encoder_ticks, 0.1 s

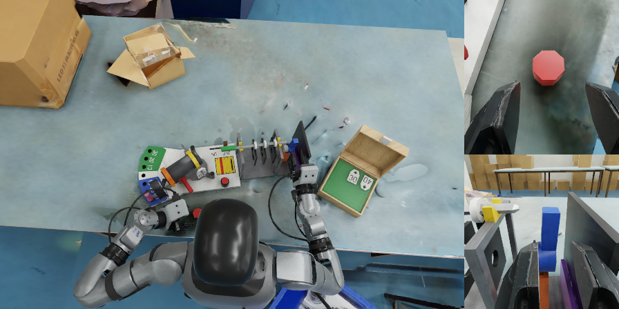R joints -3 -37 8 -20 38 2 -9, 343 -181 134, 98 19 1, 19 -98 -2, 26. L joints 43 69 22 -47 -30 23 -39, 141 141 45, 29 -64 -71, -91 -42 1, 52. Camera -30 9 983, 38 1 -92, 8 -100 2
2019,1628,2139,1820,2485,2066,1949,26,2534,2830,2296,1515,1702,2309,1603,52

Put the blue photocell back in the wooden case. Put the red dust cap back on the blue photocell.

2031,1628,2149,1818,2477,2057,1958,25,2529,2828,2293,1527,1699,2304,1605,51
